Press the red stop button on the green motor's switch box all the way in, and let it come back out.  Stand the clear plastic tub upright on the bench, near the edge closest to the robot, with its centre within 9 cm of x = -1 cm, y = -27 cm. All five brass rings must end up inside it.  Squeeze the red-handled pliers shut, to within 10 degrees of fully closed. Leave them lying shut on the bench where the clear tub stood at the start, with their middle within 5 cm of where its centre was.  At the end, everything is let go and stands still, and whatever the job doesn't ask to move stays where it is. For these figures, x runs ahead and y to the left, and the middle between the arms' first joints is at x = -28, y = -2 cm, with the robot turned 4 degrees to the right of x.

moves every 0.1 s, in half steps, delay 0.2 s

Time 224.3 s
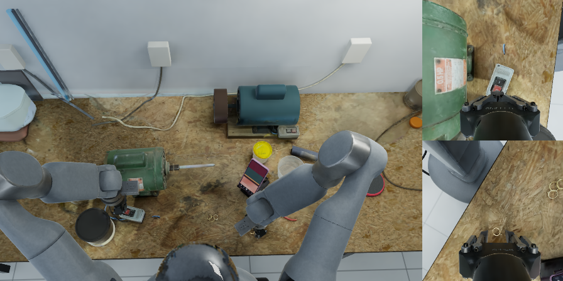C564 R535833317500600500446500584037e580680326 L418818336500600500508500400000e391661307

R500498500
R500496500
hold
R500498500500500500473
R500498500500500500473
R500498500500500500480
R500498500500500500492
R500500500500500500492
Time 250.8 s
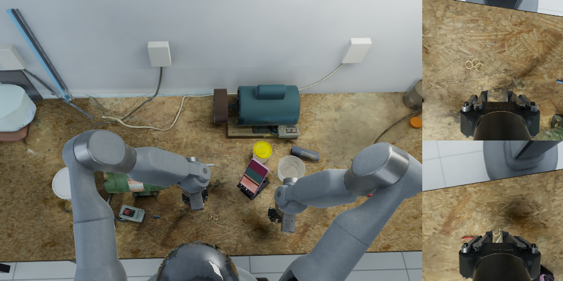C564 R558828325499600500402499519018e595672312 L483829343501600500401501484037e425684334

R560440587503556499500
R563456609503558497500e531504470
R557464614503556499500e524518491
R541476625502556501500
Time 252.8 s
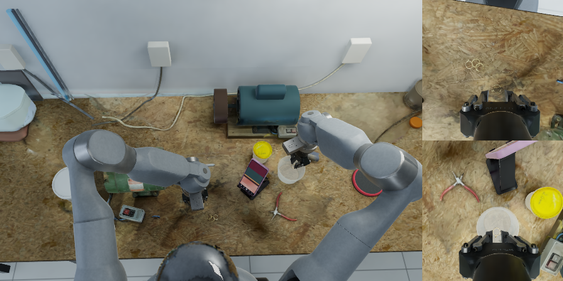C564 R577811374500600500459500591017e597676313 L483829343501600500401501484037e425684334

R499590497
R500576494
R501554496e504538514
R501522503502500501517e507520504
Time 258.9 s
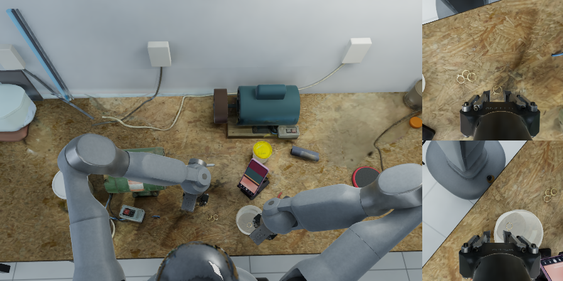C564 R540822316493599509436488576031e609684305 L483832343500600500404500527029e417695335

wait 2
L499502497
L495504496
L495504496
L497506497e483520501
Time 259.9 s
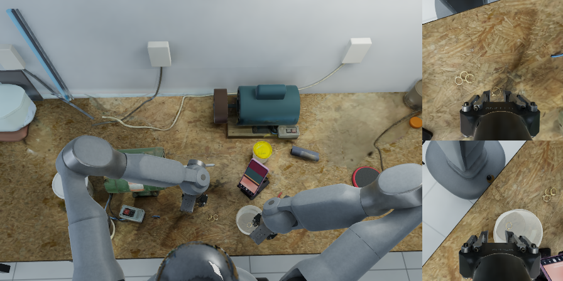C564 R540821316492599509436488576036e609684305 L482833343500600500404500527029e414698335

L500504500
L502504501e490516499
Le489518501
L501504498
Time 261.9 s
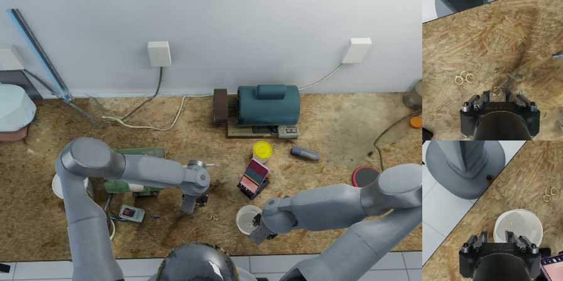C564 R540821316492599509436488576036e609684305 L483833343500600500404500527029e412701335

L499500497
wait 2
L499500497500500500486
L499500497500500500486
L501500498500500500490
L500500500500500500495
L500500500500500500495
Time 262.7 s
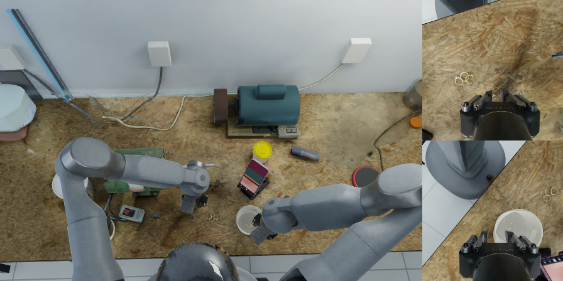C564 R540821316492599509436488576036e609683304 L482833342500600500404500527020e412701335

L500500500500500500495
L500500500500500500505
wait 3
R500478500500504500500 L500482500501496498500
R500454500498508499500 L500464500499492496500
R515442520497512497500 L504420506499482491500
R530442537497516497500 L509388505497474489500
R567466573497522497540 L535394497499472485500
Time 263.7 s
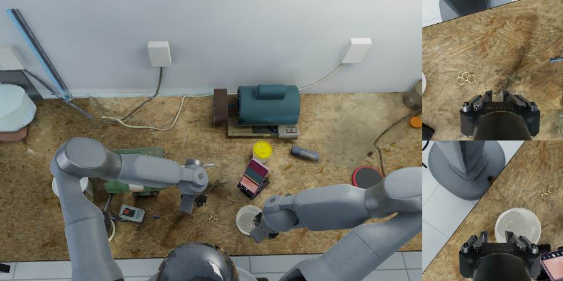C564 R541816315494600507439491579036e611681301 L482828341502600498402503522020e409698334

R598490593495524496540e518488458 L556418483499472485500e479482487
R605516598496526494540e509502486 L587456466496472486500
R593528588496526494535 L612480459497472484500
R558538549495520496524 L624496449497474484500
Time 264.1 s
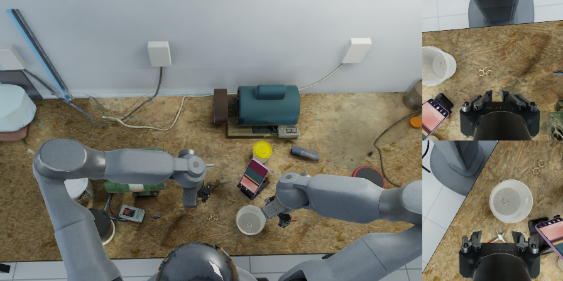C564 R555811328497600503450496587072e614677293 L490811339512599497401512500020e404692331

R527540521497514495513 L624498450496472486500
R506524502497506497500 L621500452494474485500
R500508500 L619502457496474486500e568556523
L591526473499480489500e562558516
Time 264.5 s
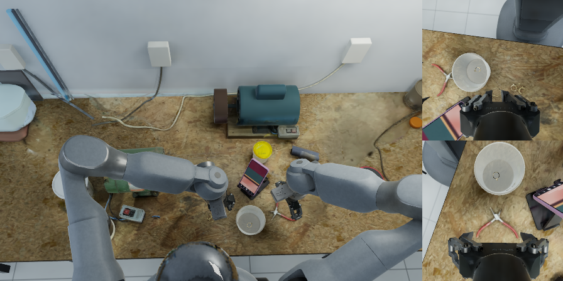C564 R565817337500600500462500592101e614680295 L514810329523597498405522478020e415698336

L570550479498490493500
L541570497
L530578504
L516562508
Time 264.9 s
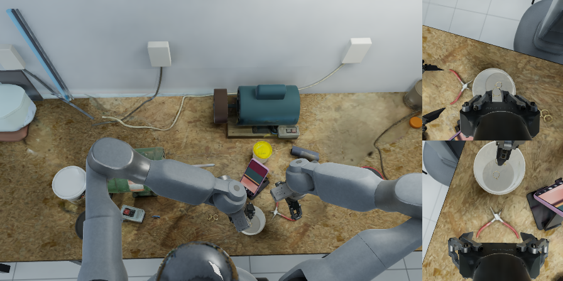C564 R565818337501600500462501592101e614680296 L532817323529596499410528467020e428709339

L511542504
L508516507e515496501
L503506503e508488501
L502498507
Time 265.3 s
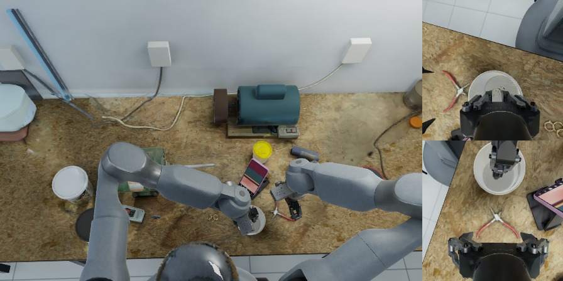C564 R565818337501600500462501592101e613680297 L535828323529596499410527467020e433716339

L501498504
L501498504
L501498504
hold
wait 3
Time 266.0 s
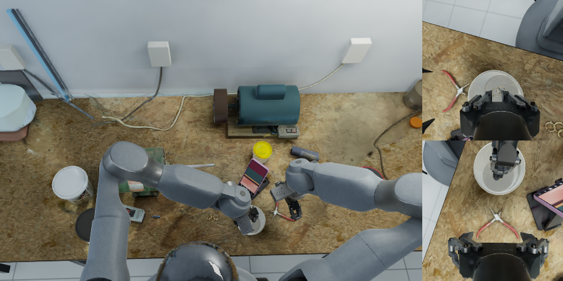C564 R565818337501600500462501592101e613680297 L535828324529596500410527467020e434715339

R499524502 L500496500500500500517
R499546502 L500494500500500500517
R501566498 L494480498500500500513
R501572498 L491466497
R503560497 L477434501
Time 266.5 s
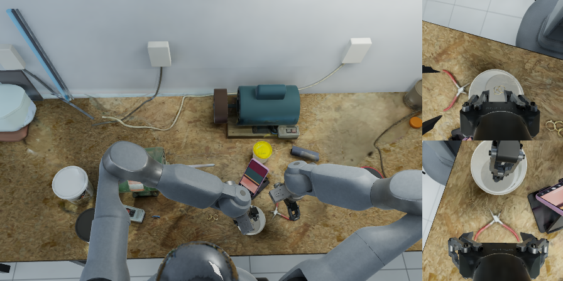C564 R564824337500600500462500592101e612683300 L535827324529596500410527467034e433713339

R503544497 L464410501
R502518501500498500487 L438430509499486508500
R502500501500498500487 L415464510496472518500
R503492503500500500476 L387492515493462527492
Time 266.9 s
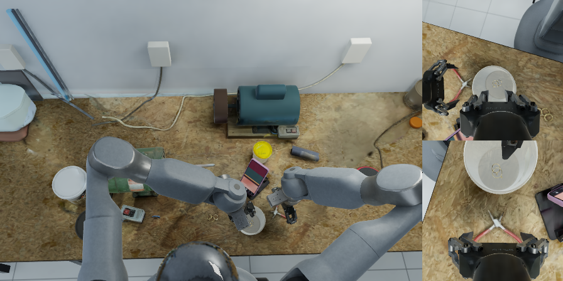C564 R564834337500600500462501592099e611689306 L529814325528596501410526465036e427706339

R506490502500500500483 L376502524492456529492e464464488
R506494500500500500475 L387528522494458530494e481478494
R508496501501500498483 L403546520496462526500
R509498499501502498475 L440572510495478515500
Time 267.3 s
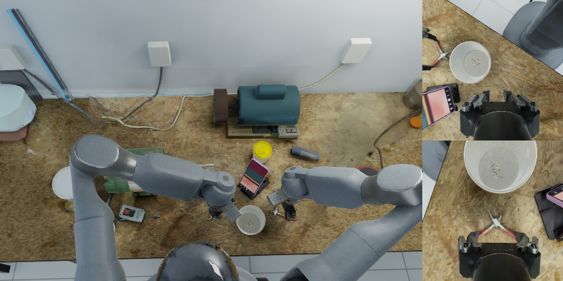C564 R564833338500600500461500592074e611689306 L506813329509600501421508440030e420699337

R508496501500502500483 L466586514501494504500e515526507
R506498500500500500460 L485572499e519526506
R504500499500500500460 L491546497
R504500499500500500461 L500520500
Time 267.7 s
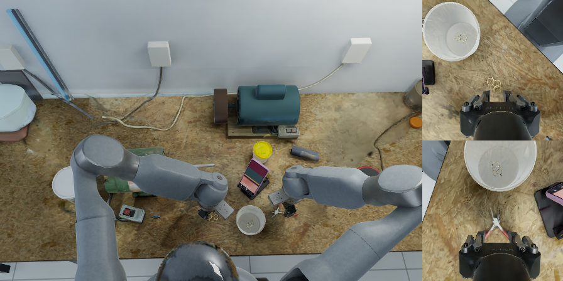C564 R565833338500600500461500592044e611688305 L496827331501600500429501430029e421700337

R503500499500500500473 L499508497
R504500499500500500473
R503500499500500500473
hold
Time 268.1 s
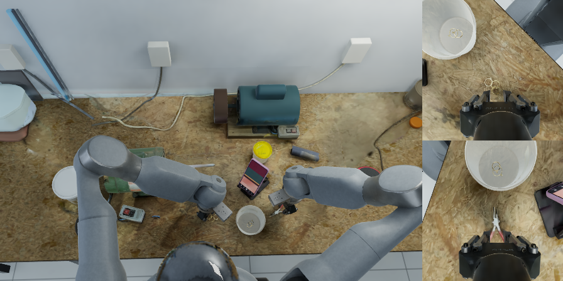C564 R565833338500600500461500592027e611688305 L495831331501600500429500430029e423702338

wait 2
L502504501
L502508501
L501508503
L499508502e516488501
L499508502e519484500
L497504503
L497504503
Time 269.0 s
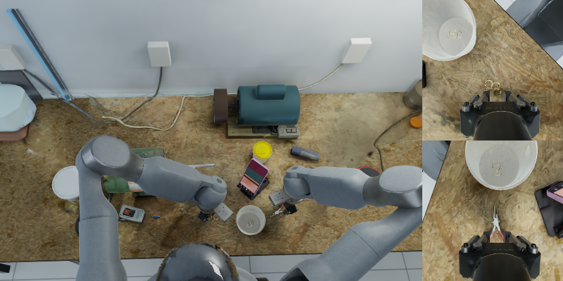C564 R566833338500600500461500592027e611688304 L496833331501600500429500430029e424702338

hold
hold
Le511492499
Le511492499
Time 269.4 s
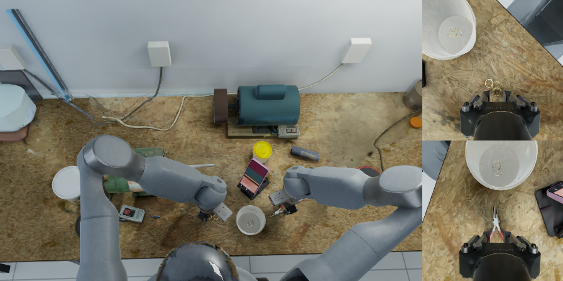C564 R566833338500600500461500592027e611688304 L495833331501600500429501430029e425701338

L499500502501500503486
L499500502500500500486
L501500498500500500490
L498500499500500500495
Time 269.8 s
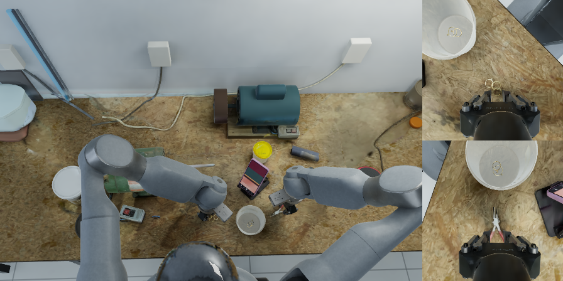C564 R566833338500600500461500592027e611688304 L495833331500600500428500430023e426700338

L501500498500500500495
L500500500500500500495
L500500500500500500505
hold
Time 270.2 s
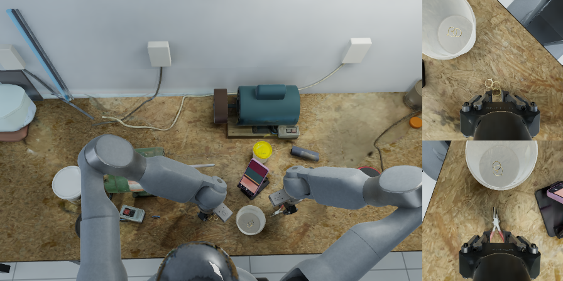C564 R566833338500600500461500592027e611688304 L495833331500600500429500430020e426699338

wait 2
R506492513500498500490 L500482500
R511484523500494500490 L500464500501502498500
R524488554503488499490 L504426499501506492500
R534496575501484498490 L508396496500510487500
R539500585501484498490 L534402492501512485500
R536500588503484499490 L558424483500512487500
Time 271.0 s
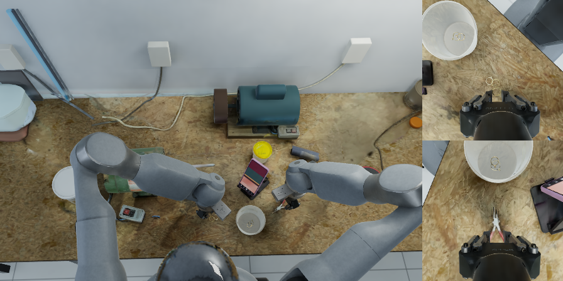C564 R568831343499600499455501589027e610687305 L495823332504600500427503432020e423693336

R530500588503484499490 L592458476500512487500e544484502
R525500590503482499490 L618482474503512486500e570506511
R517500590503482499490 L622498475503510486500
R512500586501484498490e474526535 L617502478500508487500
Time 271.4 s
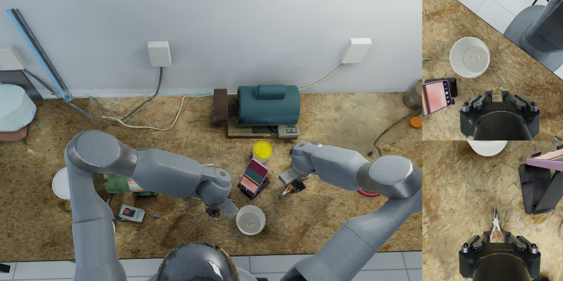C564 R575831360500600499444500583027e606688311 L510810328513599500422510439020e425686334

R505506563501490498490e481528525 L590528488501506492500
R501512540 L565552494500502494500
R499510516 L536572499
R497504508 L522580503
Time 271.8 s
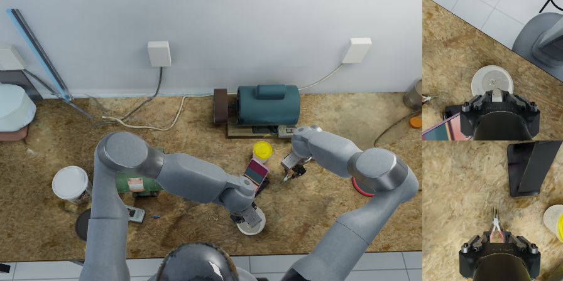C564 R577832373500600500437500578027e601692317 L530814323521598500419517444020e438694337

R497500503 L513560500
R497500503 L509538499
R495500503 L508514503
R497500503 L502504501
